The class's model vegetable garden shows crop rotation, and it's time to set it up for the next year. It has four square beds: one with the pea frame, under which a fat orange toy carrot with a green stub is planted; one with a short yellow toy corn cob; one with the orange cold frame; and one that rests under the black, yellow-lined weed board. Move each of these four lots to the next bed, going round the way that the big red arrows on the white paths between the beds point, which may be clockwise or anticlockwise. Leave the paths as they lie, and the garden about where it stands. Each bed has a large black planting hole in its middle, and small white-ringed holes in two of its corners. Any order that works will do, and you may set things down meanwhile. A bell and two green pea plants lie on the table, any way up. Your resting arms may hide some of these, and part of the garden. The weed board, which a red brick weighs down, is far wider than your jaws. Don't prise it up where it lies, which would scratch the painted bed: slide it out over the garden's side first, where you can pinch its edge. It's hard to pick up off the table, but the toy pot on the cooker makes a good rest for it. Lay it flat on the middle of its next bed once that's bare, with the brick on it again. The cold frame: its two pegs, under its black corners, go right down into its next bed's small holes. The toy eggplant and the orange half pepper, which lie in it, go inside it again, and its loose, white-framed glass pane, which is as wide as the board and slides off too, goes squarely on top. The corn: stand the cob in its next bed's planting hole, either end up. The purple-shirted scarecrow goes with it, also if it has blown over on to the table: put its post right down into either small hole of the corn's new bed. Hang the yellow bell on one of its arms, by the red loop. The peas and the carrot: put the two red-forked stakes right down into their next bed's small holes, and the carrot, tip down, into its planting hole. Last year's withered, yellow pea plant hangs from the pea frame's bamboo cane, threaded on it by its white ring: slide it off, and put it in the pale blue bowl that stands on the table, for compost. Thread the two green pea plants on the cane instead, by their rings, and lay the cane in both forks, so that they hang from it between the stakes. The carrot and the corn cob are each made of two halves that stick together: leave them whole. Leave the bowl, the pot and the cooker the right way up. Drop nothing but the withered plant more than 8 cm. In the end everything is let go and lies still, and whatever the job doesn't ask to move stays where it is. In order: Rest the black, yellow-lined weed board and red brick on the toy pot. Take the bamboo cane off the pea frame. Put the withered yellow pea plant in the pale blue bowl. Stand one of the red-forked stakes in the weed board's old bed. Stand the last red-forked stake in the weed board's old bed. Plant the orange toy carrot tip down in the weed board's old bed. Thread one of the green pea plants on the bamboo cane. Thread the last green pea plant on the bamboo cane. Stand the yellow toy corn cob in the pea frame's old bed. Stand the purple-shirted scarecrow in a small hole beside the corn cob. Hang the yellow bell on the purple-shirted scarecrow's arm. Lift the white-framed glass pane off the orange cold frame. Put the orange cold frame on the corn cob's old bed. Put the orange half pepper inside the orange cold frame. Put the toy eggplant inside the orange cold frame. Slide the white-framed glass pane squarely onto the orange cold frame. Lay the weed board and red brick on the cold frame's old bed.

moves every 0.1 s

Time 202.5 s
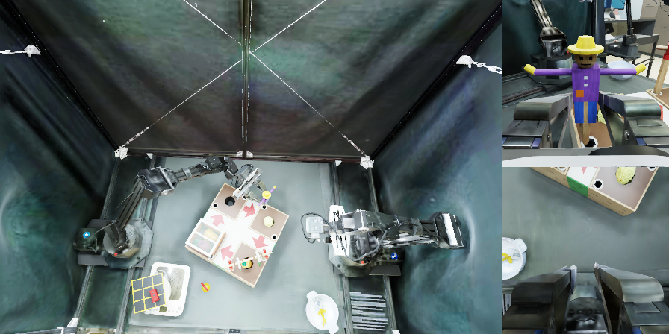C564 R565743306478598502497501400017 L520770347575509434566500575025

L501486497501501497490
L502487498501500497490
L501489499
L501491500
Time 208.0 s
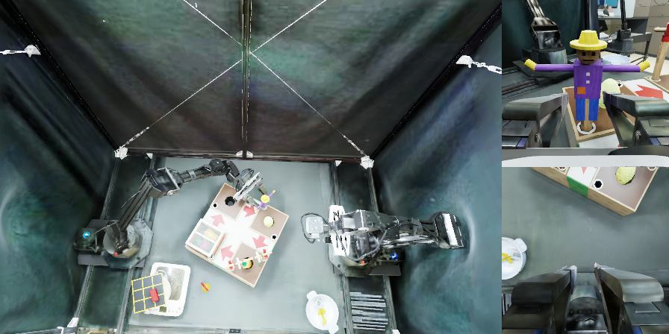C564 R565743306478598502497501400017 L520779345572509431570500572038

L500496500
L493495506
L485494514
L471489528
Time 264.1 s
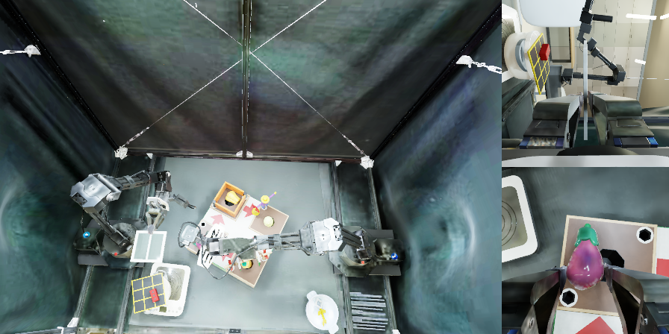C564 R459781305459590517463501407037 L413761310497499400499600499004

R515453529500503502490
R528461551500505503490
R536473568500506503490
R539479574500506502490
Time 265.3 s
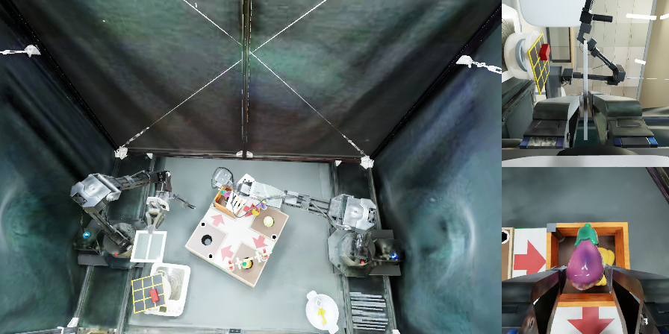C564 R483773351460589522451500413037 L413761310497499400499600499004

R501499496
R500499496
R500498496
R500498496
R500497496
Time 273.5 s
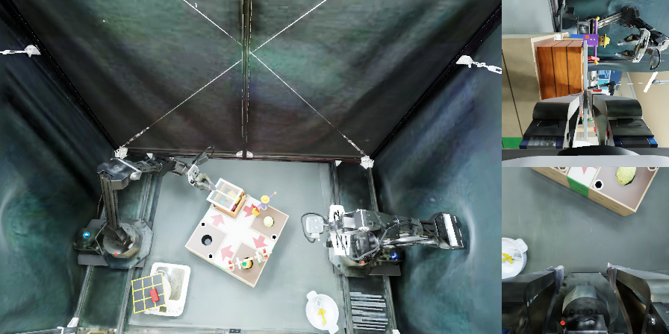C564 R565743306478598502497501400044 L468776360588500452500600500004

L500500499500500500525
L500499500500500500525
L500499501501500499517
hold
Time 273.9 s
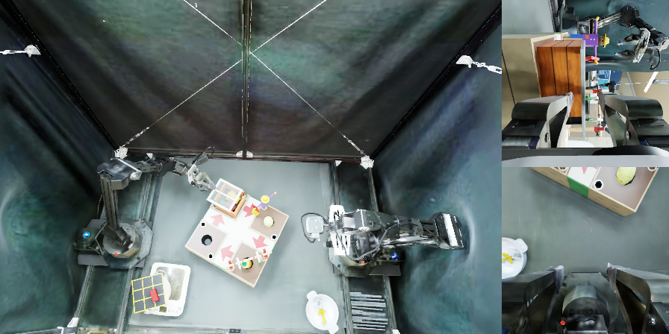C564 R565743306478598502497501400044 L468776360588500452500600500027

L490499506
L480499511502500499500
L480498512523503493508
L485497511542506487508
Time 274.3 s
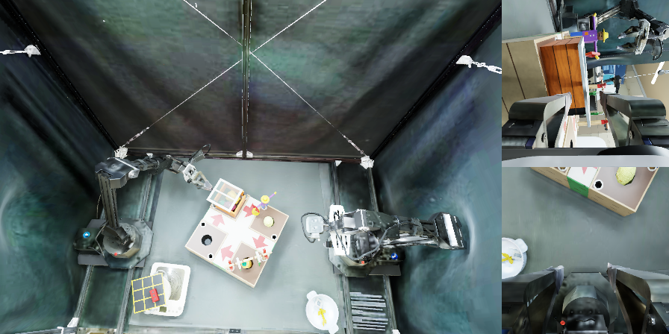C564 R565743306478598502497501400044 L464777361586502450507598517032

L491493507555509484511
L494492506561509483508
L495492507562509482507
L495492508562509482500
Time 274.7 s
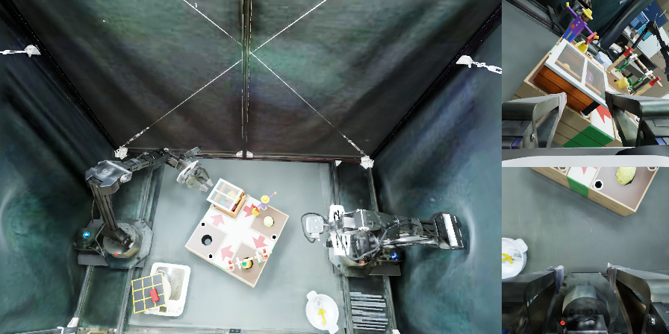C564 R565743306478598502497501400044 L462775363583520448534556575043

L496492506555508485500
L497494504548507487500
L503503499530504492500
L509510494516502496500
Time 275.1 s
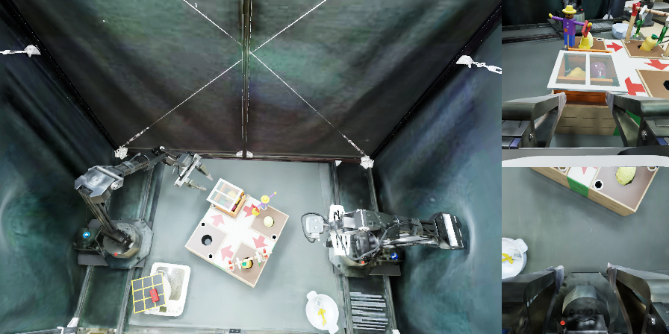C564 R565743306478598502497501400044 L462774365583532455546504589044

L508508494506500499500
L504503497
hold
hold
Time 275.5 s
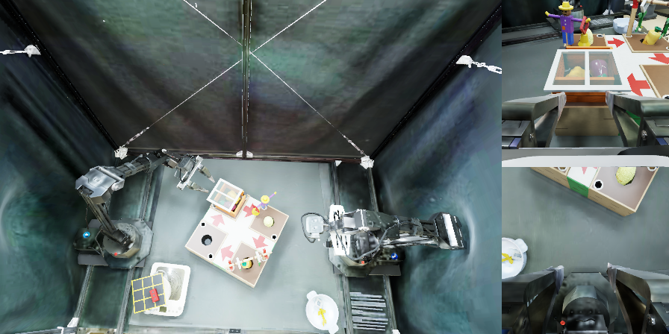C564 R565743306478598502497501400044 L463776363584533456547500588044

hold
L505500498
L510500495500500500500
L513499493
L514499492
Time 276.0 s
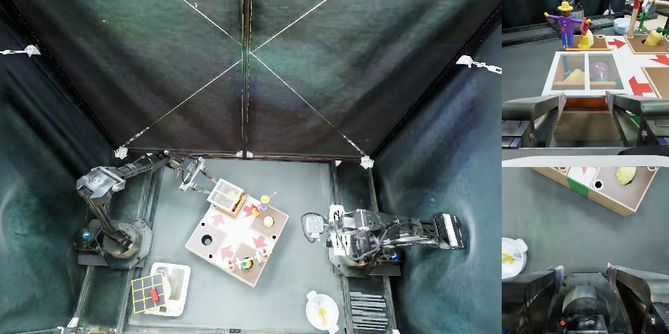C564 R565743306478598502497501400044 L466776362584533456547499588044

L514499493
L515500492
L510499495
L506499498
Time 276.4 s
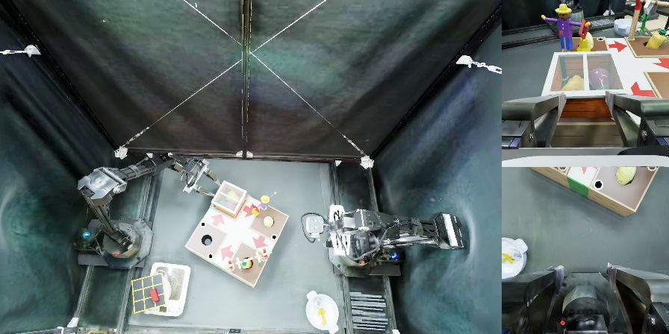C564 R565743306478598502497501400044 L470776360584533456547499588044

L503499500
hold
hold
hold
hold
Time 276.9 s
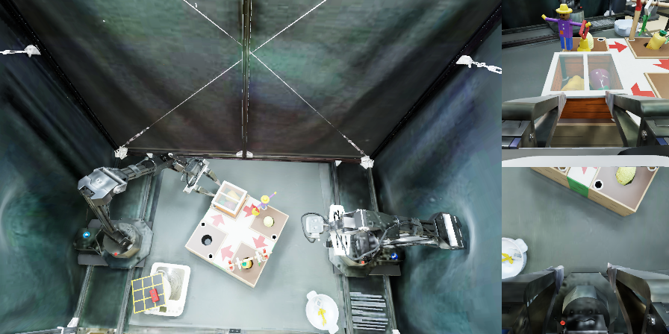C564 R565743306478598502497501400044 L470776359584533456547500589044

hold
hold
hold
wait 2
L488497506
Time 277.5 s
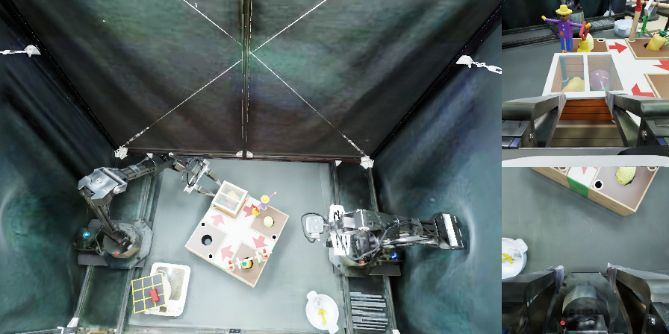C564 R565743306478598502497501400044 L471776359583533456547500588044

L477492511
L478465512500499499493
L485440510501498499493
L493422504502500498488
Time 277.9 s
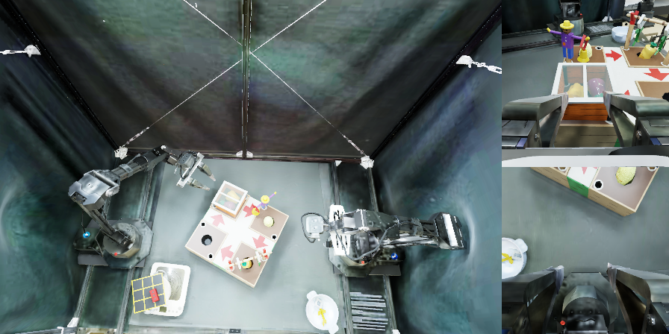C564 R565743306478598502497501400044 L465763362583533455547502588036

L496418501502500498491
L506419499503499498494
L515422497505498498500
L537439487507496496500
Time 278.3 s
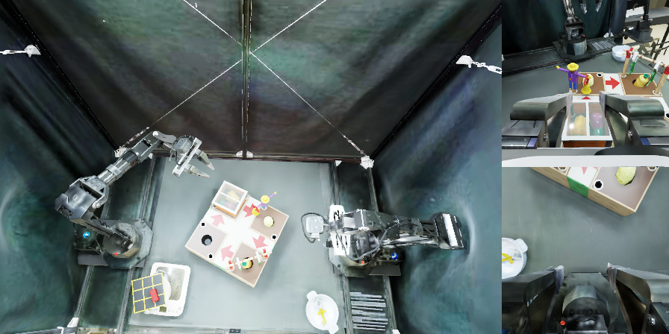C564 R565743306478598502497501400044 L469737362585533458545500589029

L555454478508494494500
L566477468508492493500
L567490463508490493500
L562500456508489494500
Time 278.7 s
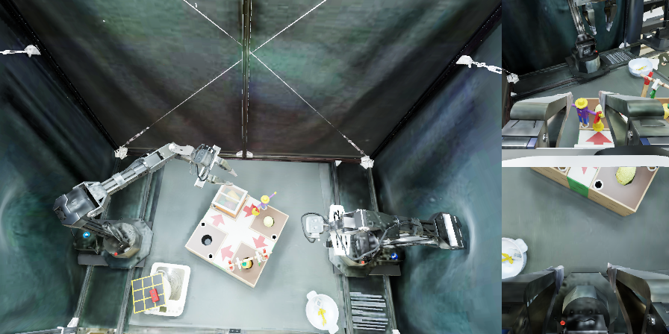C564 R565743306478598502497501400044 L492729349590531469536488592029

L557506451508488495500
L547508443509487495500
L540509438510486495500
L525511433511485496500
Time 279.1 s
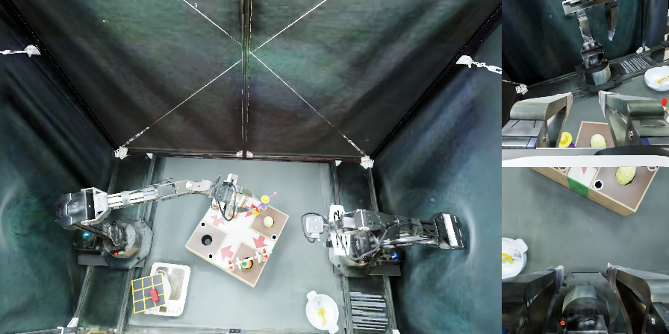C564 R565743306478598502497501400044 L509732327595527486521476595029

L514511431511485497500
L496510431512485497500
L483510432514485497500
L465507438514487497500
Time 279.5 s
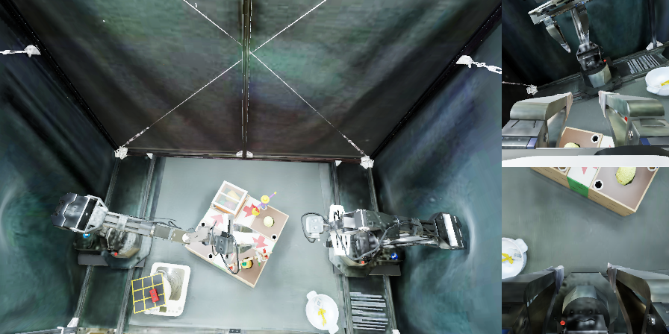C564 R565743306478598502497501400044 L508737300597525505505462593029

L453503442514490496500
L443498451513494495500
L438495457512498494500
L434492461511504493500
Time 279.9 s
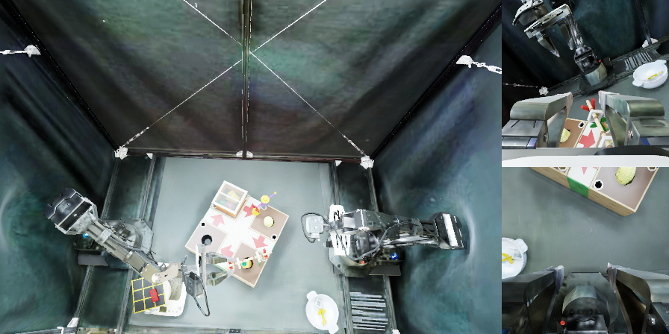C564 R565743306478598502497501400044 L487736281598517512498451587029

L433491463510507492500
L433490463509510492500
L433490462509512492500
L434491463509513493500
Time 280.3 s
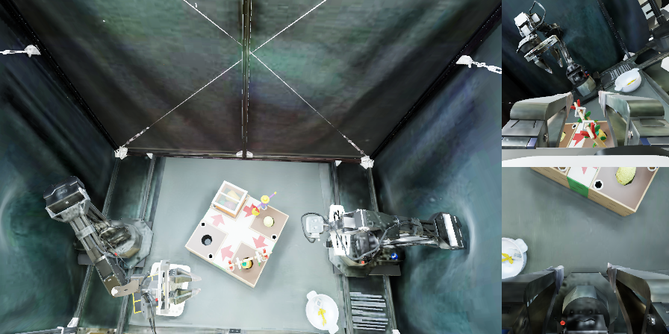C564 R565743306478598502497501400044 L463732266600508500504444583029

L434492462508513493500
L434492461508513493500
L434492460508513492500
L434495460509513493500
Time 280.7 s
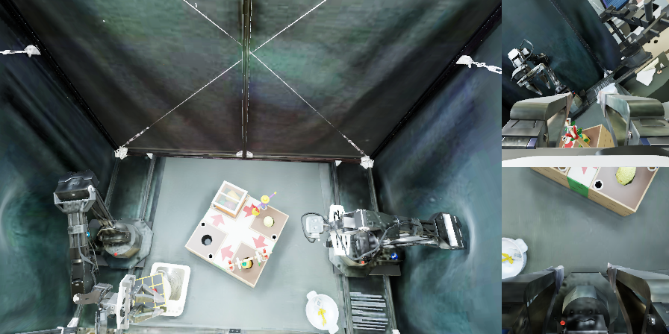C564 R565743306478598502497501400044 L438728252598501483514438577029

L434500460510512493500
L437516463513510496500
L440528465515509499500
L450546478519504502500
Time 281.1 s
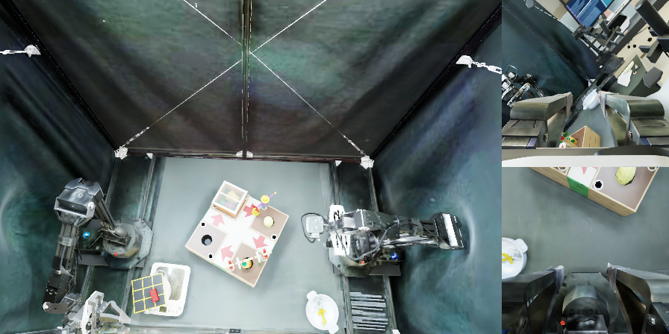C564 R565743306478598502497501400044 L415736240595504470523427564029

L458558490521500503500
L465565507523495502500
L470569519524493501500
L472567532526491499500
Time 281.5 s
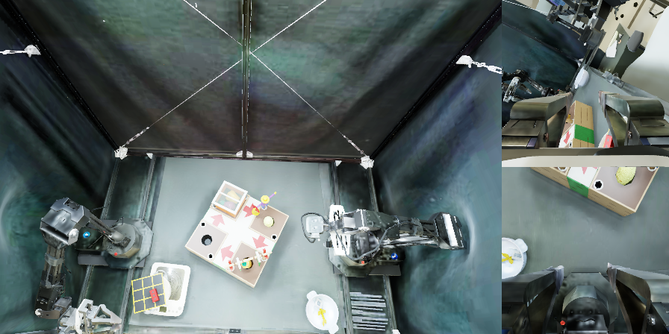C564 R565743306478598502497501400044 L402759242596516477524413542029

L475562542528489496500
L477552554529487491500
L479543562528486487500
L485534559524488485500
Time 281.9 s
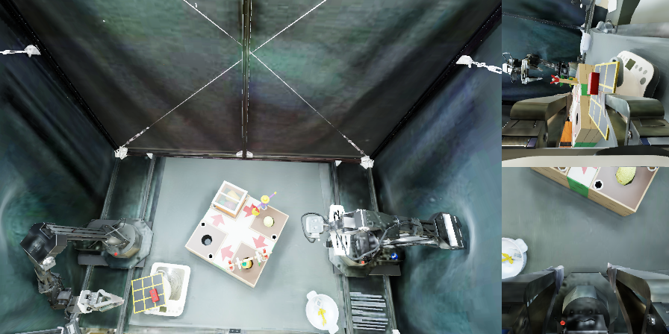C564 R565743306478598502497501400044 L393779260599512497512402514029

L490527553520490484500
L497523533512494489500
L502521517506497493500
L505512507503499496500
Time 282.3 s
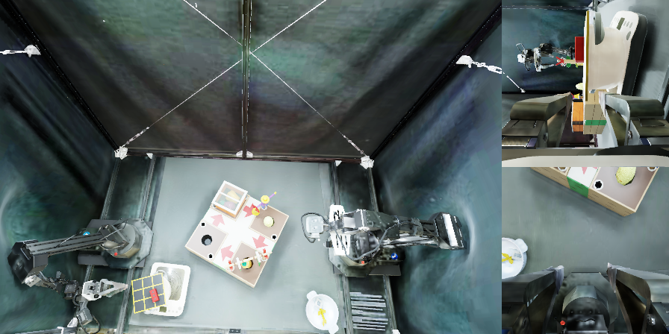C564 R565743306478598502497501400044 L390788270600502505502400502029

L505504504502500497500
L504499503
L504497502
L504497502
L504496502
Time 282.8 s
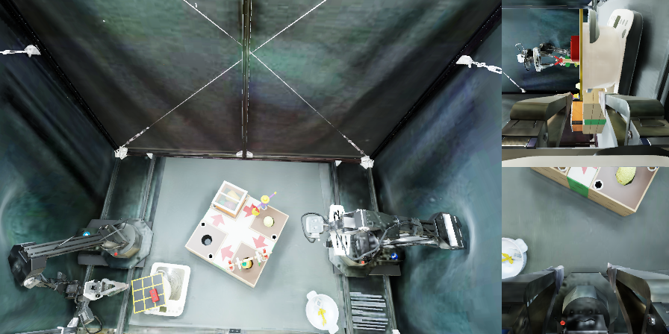C564 R565743306478598502497501400044 L390789270600502505502400501029

L504497502
L503497501
L502498501
L502499502
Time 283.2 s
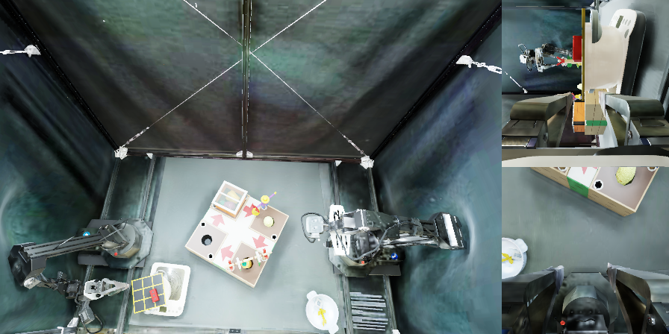C564 R565743306478598502497501400044 L391789270600500505500400501029

L502499501
hold
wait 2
L509500501
L517499503
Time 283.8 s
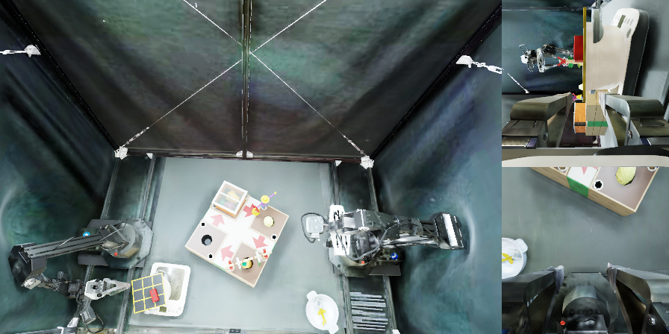C564 R565743306478598502497501400044 L393788271600499504499400500029

L521500503500499500500
L520500502
L512501500
L504501499
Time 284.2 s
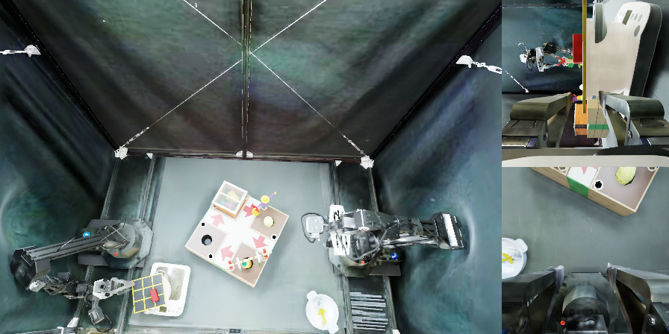C564 R565743306478598502497501400044 L399788271600499506499400500029

L499501498
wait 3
L499501499
hold
L500500499499500501471
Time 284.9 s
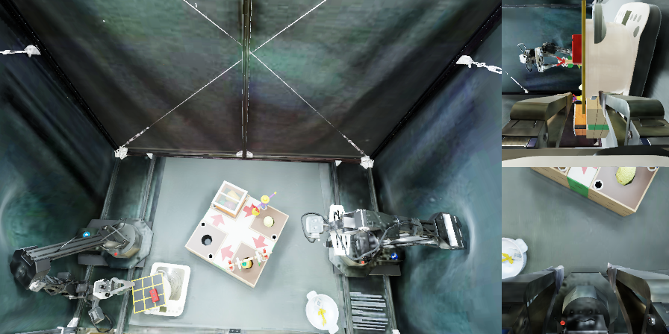C564 R565743306478598502497501400044 L399788271600499506499400500029

L500500499499500500472
L500500500500500500486
hold
hold
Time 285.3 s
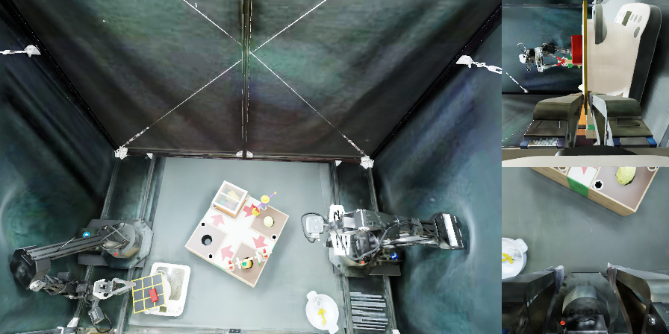C564 R565743306478598502497501400044 L399788271600499506499400501003

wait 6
L501492499
L502483498
L509471490500501499498
L518462484500502499498
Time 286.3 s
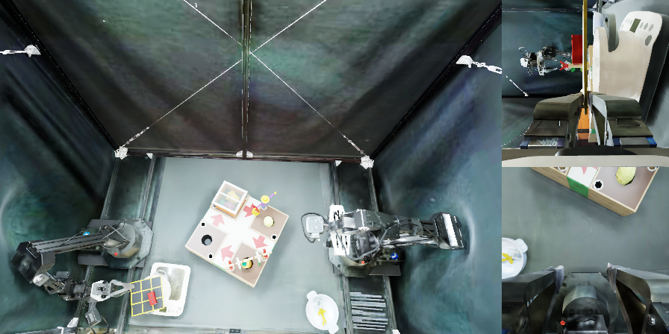C564 R565743306478598502497501400044 L400783268600501503501400500003

L532454479499503499498
L541449476499504499498
L552457470499508498498
L559466464498512497498
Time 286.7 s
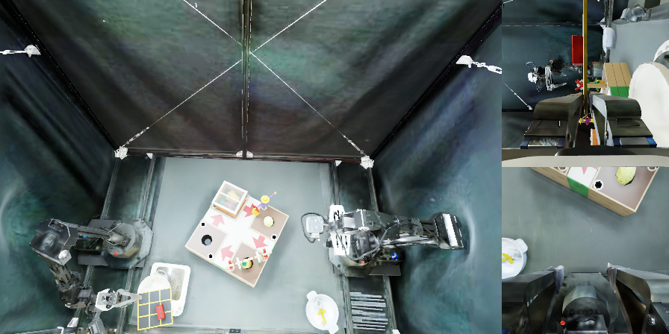C564 R565743306478598502497501400044 L415768258600501496501400500003

L563477457499517498498
L563483453500521498498
L563482455499523498498
L562480459499525498498
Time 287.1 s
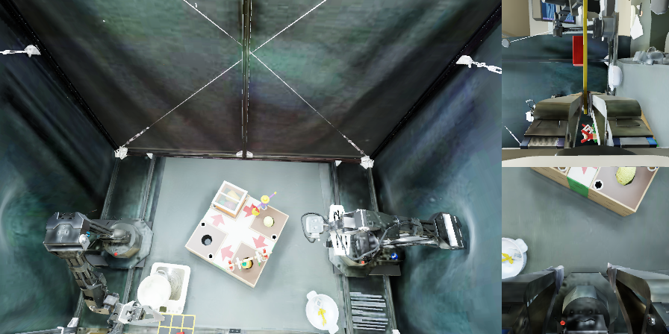C564 R565743306478598502497501400044 L437763242596500471500400501003

L561476474499522498498
L560475487498519497498
L559475503498514497498
L559477515499511497498
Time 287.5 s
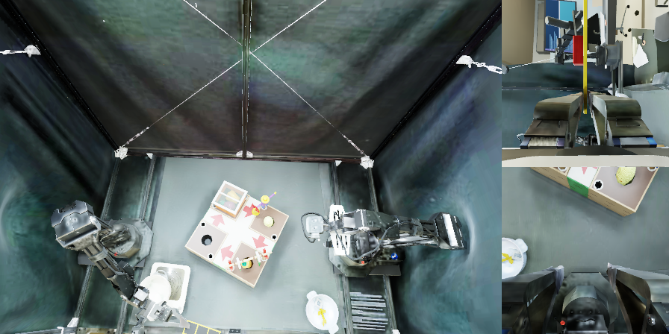C564 R565743306478598502497501400044 L458758239587500451501400502003

L557479530500508497498
L555480540501506496498
L550479551501503496498
L546478558500502496498
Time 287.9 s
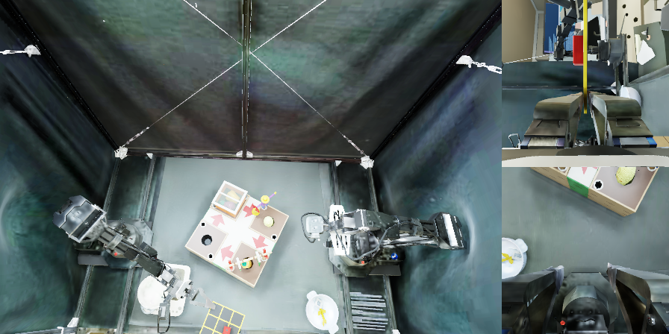C564 R565743306478598502497501400044 L477755255584501446502400501003

L539476565500501495498
L534475570500500495498
L526476575501499495498
L519478576501499495498
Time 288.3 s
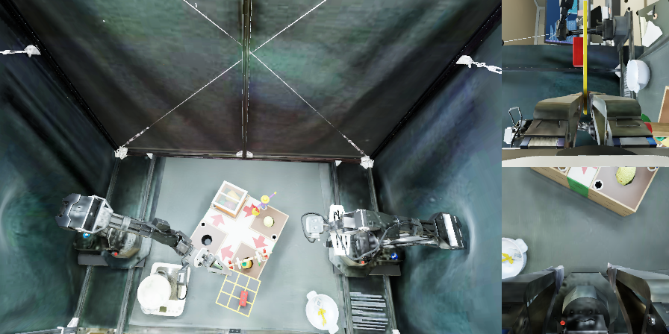C564 R565743306478598502497501400044 L488751280585500447502400502003

L509481577501500496498
L502485578501501497498
L491487577502503497498
L481488576502505497498
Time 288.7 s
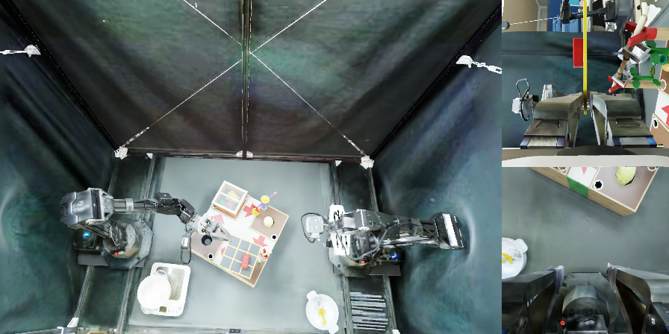C564 R565743306478598502497501400044 L488749304584500446501400501003

L469500570501506498498
L461511563501506498498
L455529548500505499498
L452540536499504498498
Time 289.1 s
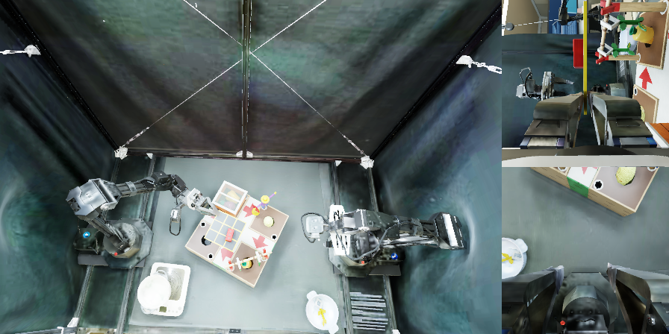C564 R565743306478598502497501400044 L473756328580501440500400499003

L452546520498503499498
L453547511
L460543503
L466540500498501500498
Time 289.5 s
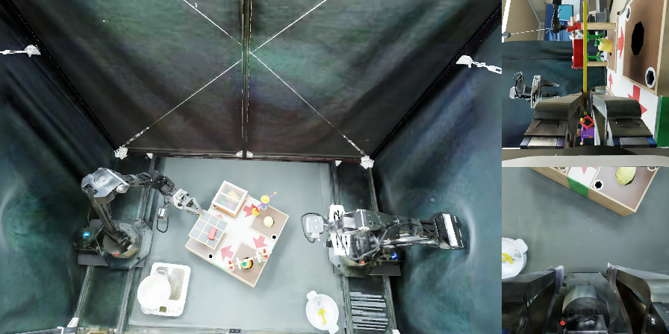C564 R565743306478598502497501400044 L458773332578500438500400500003

L474535495
L480531493499501499498
L485523493
L489518494498501500498
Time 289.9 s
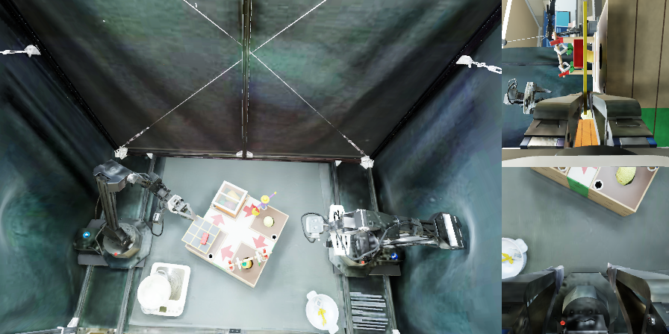C564 R565743306478598502497501400044 L451783330577500436500400499003

L494510498
L497504499
hold
hold
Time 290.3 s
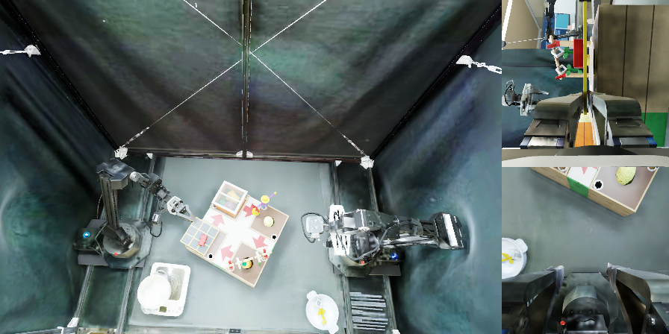C564 R565743306478598502497501400044 L449785329576500435501400500003

hold
L499503501
L499507501
L499507500
L499508500
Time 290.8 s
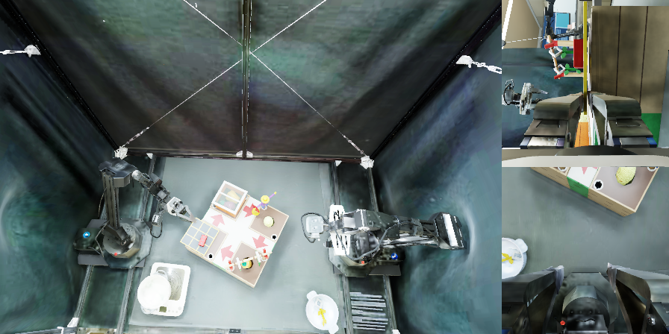C564 R565743306478598502497501400044 L449787329576500436500400501003

L499505500
L500502500
hold
hold
L500500500500500499526
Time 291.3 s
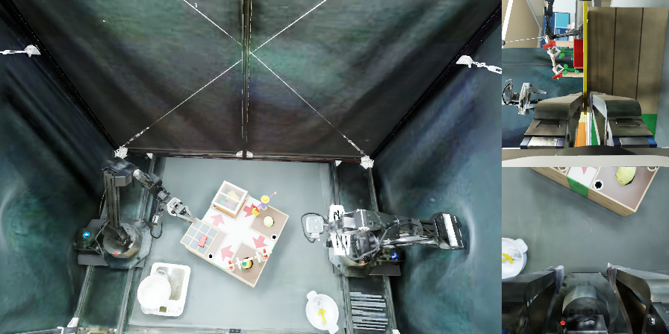C564 R565743306478598502497501400044 L449788329577500436500400501007

L500499500500500500526
L500500501500500500517
hold
L492499507
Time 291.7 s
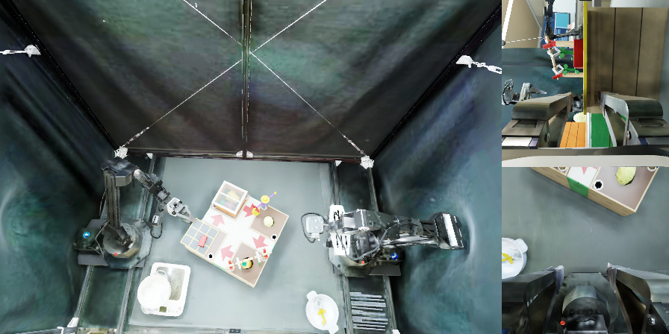C564 R565743306478598502497501400044 L448788329576499435500400501027

L484499514
L486493522516506496500
L493486527533512493500
L501480528546518490500
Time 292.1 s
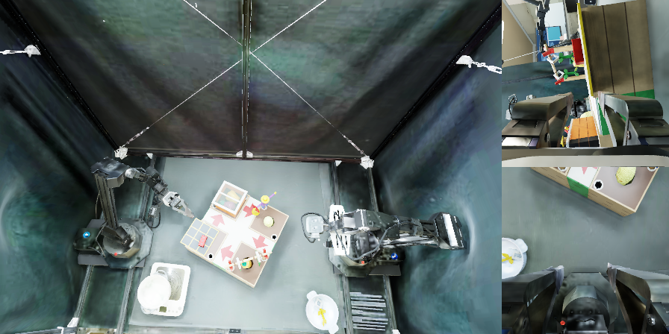C564 R565743306478598502497501400044 L445785336571510430493402479027

L505478529551519489500
L507477529553521488500
L509476528554522488500
L509476529555522488500
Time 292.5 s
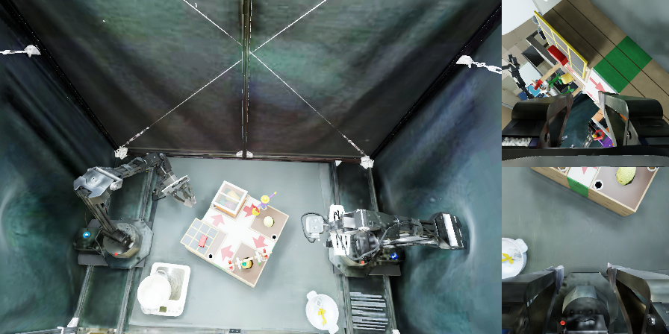C564 R565743306478598502497501400044 L446779344559540430472429436027

L510474529555522487500
L507478522552528486500
L504482513550533487500
L500493496542542489487
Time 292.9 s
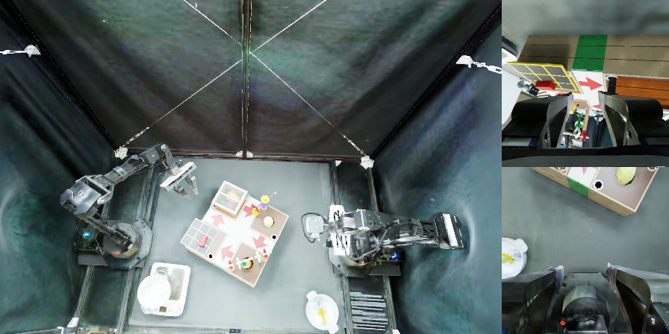C564 R565743306478598502497501400044 L446774351545573448434488426025

L496501484536548492487
L491510470527553496485
L488515462522555499491
L486518457518555502500
